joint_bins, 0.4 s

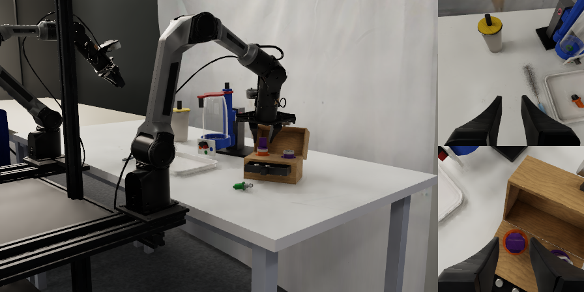R joints -12 107 -73 33 50 -77, 410 -239 111, 30 39 -87, 79 -62 -1, 38. L joints -7 48 -46 -1 49 2, 245 278 248, 67 -4 -74, -9 -100 -3, 25. Camera -523 -1103 349, 65 73 -20, 75 -66 0

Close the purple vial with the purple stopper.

130 130 129 129 125 127 97 128 128 128 128 128 128 66
